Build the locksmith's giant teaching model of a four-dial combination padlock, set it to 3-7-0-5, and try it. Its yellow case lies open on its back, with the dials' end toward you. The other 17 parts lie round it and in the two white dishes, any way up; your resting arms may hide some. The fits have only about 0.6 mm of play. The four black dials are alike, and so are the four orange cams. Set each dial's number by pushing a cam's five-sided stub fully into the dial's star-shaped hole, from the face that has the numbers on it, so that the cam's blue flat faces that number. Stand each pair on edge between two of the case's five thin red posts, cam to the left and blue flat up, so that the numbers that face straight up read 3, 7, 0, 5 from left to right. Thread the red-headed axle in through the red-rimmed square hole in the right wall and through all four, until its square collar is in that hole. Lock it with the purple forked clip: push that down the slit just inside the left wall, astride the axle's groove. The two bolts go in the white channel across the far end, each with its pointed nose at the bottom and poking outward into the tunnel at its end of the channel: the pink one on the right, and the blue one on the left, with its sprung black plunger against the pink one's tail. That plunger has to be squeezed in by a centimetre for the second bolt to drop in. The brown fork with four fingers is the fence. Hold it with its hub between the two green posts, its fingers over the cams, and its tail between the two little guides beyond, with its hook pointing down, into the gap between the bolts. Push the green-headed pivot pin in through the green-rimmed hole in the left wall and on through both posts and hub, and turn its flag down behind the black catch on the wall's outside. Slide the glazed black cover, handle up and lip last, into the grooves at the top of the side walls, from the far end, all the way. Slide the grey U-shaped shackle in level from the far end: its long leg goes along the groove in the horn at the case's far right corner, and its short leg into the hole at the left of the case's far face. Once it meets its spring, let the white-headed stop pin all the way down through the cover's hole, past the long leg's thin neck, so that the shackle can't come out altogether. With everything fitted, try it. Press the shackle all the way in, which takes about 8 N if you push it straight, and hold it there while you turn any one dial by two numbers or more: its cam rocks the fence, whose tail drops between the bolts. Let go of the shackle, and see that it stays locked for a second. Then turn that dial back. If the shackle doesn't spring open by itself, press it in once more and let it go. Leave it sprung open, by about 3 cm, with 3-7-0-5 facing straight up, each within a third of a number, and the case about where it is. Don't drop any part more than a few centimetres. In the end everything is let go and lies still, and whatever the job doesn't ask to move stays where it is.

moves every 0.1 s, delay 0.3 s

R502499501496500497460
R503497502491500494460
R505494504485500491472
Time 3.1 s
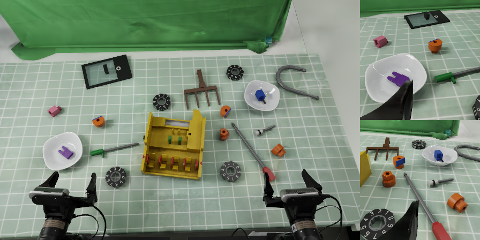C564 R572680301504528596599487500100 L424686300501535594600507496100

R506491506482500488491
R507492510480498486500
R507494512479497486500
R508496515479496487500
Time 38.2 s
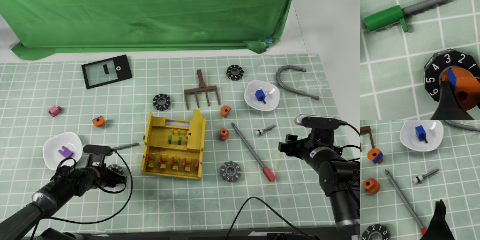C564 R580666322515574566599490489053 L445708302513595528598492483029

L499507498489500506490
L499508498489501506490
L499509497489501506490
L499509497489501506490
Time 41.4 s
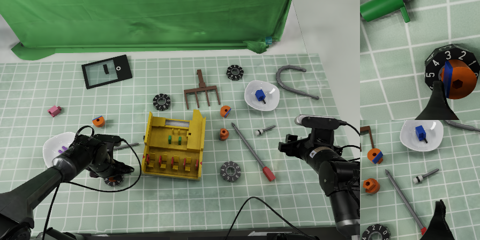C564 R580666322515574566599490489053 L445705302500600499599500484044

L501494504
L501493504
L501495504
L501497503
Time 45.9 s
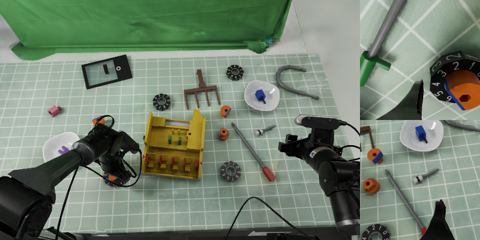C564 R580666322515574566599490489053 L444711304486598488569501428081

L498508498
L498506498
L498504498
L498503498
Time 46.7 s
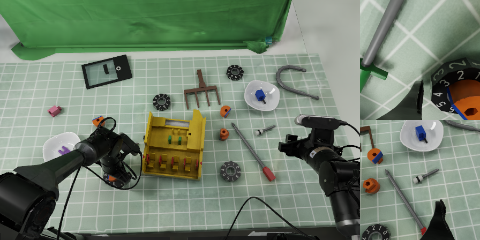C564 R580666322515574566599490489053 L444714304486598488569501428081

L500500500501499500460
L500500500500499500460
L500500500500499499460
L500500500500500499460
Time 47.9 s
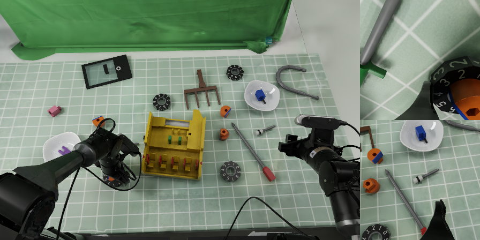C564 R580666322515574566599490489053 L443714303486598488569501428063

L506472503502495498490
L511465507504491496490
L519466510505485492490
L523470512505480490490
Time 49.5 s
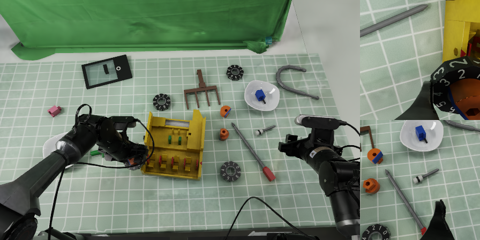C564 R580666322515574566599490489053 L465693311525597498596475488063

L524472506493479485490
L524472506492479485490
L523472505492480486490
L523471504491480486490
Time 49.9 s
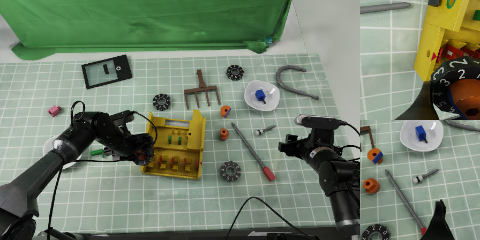C564 R580666322515574566599490489053 L472689312536593500593464510063

L522471504490480486490
L522472504489481485490
L521472503489481485490
L521472503488482486490
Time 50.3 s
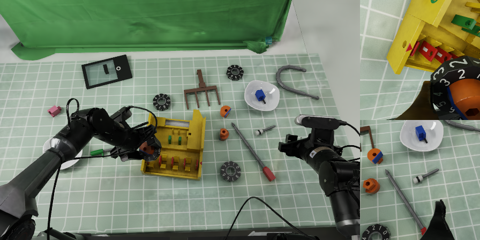C564 R580666322515574566599490489053 L479682314550587501580454538063

L520473503487483486490
L519473503487483486490
L518474502486483486490
L518475502485484486490
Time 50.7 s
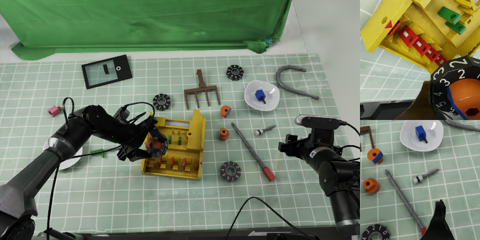C564 R580666322515574566599490489053 L485677315560580502563451560063

L517476502485484486490
L516477502484485486490
R485497501498499503477 L515478502484485487490
R470495502497498506477 L515480502484486487490
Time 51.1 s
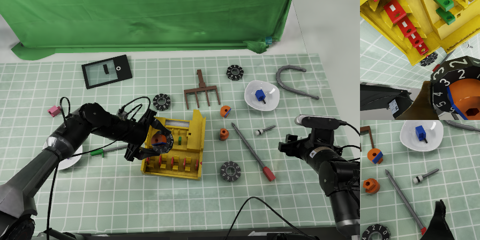C564 R580666322515574566599490489053 L490672316569572503543455578063

R472495501497499506487 L511484500488490490490
R470494502497499507500 L510487500489492492490
R466493502496499507500 L509489500489493492490
R459491502495498508500 L509488500488492492490
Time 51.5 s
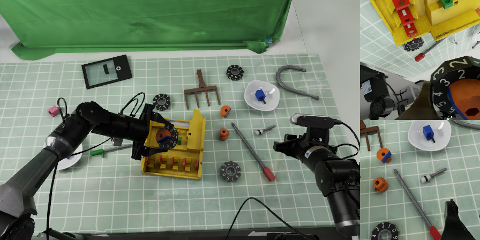C564 R573665322510575565599495491031 L494667317577564504524465590063

R469495502496499506500 L508490500490494493490
R469495501496499506500 L507491500490494493490
R465495502495498507500 L508491500489494493490
R458492502495498508500 L508491501488493492490
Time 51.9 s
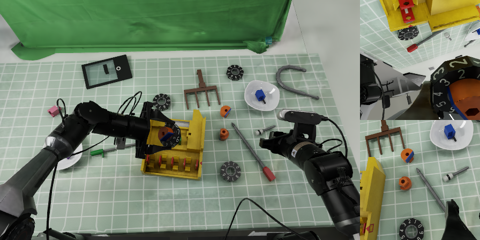C564 R561662323501577563600504493031 L495665318580559505514473595063

R468494502496499506500 L508491500490494493490
R467495501496499507500 L507492500489494493490
R464494502496498507500 L507492501488494493490
R457492502495497508500 L507491501487493492490
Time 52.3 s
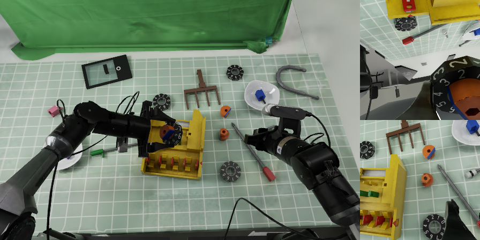C564 R549661323494580560599512495031 L496663319583555506505482598063

R466494501495498507500 L507491500490495493490
R465495500495499507500 L507492500489495493490
R462495500495498508500 L507492500488494493490
R455493500495498509500 L507492501487493492490
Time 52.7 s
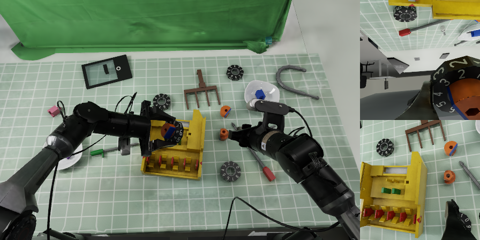C564 R538658324486581557598520497031 L497662320585551507497492600063

R465495500495498507500 L506492500489495493490
R464494500495498507500 L506493501489495493490
R461493501496498508500 L506493501488495493490
R458493500495498508500 L506493501487494493490
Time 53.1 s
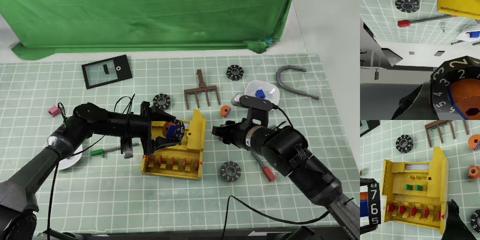C564 R526657324478582553596528497031 L498661321588548508489504599063

R465495500496498507500 L506493500489495494490
R470495501497498506500 L506494501489496493490
R473495501497498506500 L506495501489496493490
R475495501498499506500 L505495501489496493490
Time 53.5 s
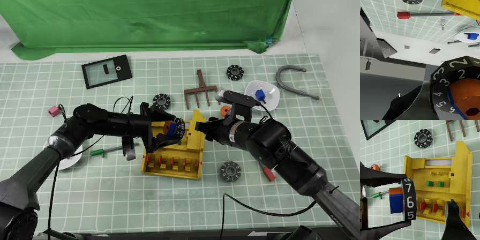C564 R516655325471582550594534498031 L499661322589545509483514598063

R477496500498499505500 L505494499490497494490
R481496500498499504500 L505493499492498495490
R485497501499499503500 L505493499494499496490
R490498501 L505496500489496494490
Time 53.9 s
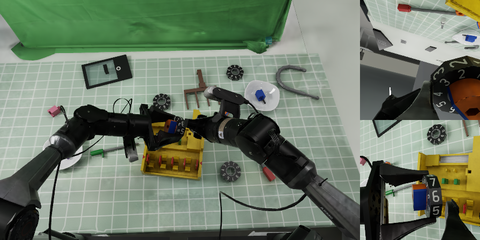C564 R509654325466581548592539498031 L499661323590542510478524595063

R493499500 L505499501484494492490
R494499500 L505499501485494493490
R494499500 L505499500486495493490
R495499501 L505499500487496494490
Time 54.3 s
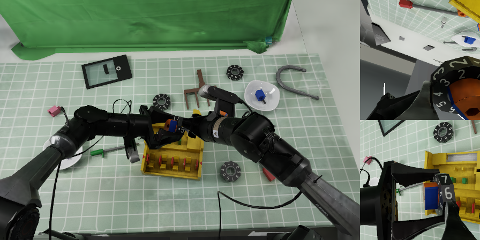C564 R506653325464581547591542497031 L500661324591540511475532591063

R496499500 L505498500490497494490
R498500500 L504496499493499495490
L504494499496500496490
L504493498498501497490
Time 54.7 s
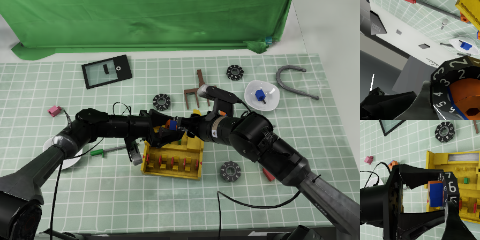C564 R505653326464581547591542498031 L500664325592538512470547583063

L505493498498501497490
L505493498498501497490
L504493498498501497490
L503494498
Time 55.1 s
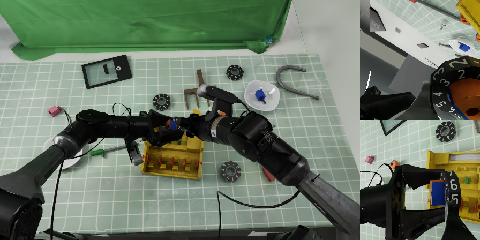C564 R505653326463581547591542498031 L500664325592537512469548582063

L503495499
L502496500
L501497500
hold
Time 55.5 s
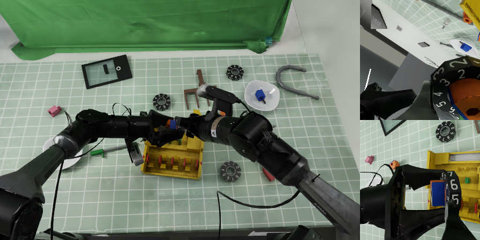C564 R505653326463581547591542498031 L500663325593536512470551581063

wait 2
R497504503
R495507506
R493511508
R493512509
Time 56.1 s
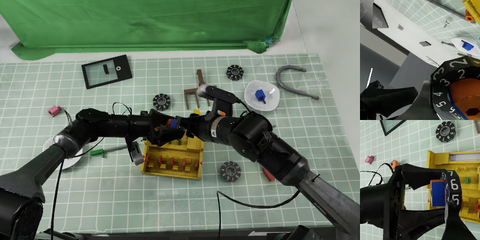C564 R505653326463581547591542498031 L500662325593535511471551581063

R494511507
R495510505500499500500
R496509504
R497510504
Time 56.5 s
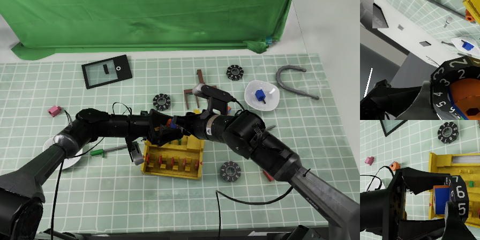C564 R502656328463580547590543498031 L500662325593535511471551581063

R499510503
R500510503
R500511503
R501510502
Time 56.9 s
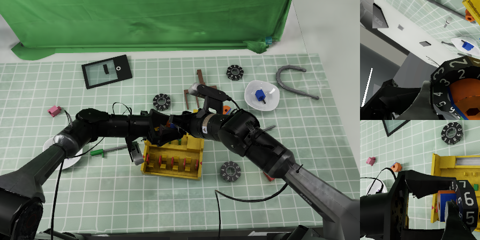C564 R500658330462580547590543500031 L500662325593535511471551581063

R502508501
R503507499
R503506499
R503506499
